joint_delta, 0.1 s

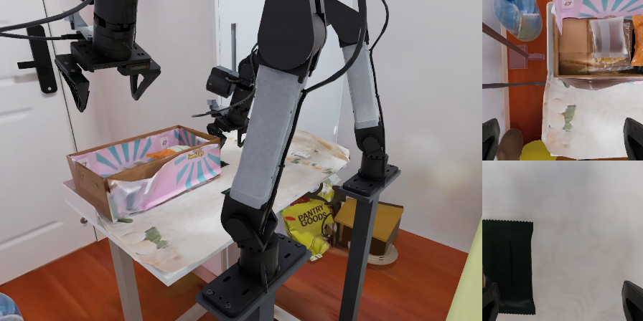R joints 24 106 69 -35 5 27, 372 -79 45, 32 6 -95, -5 -100 -8, 97. L joints 20 77 90 -79 9 19, 274 306 271, 43 0 -90, 0 -100 0, 98. Camera -276 573 401, 62 -68 -40, -74 -67 -1

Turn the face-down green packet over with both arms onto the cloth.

R499507493514497499501 L500500500500500500501
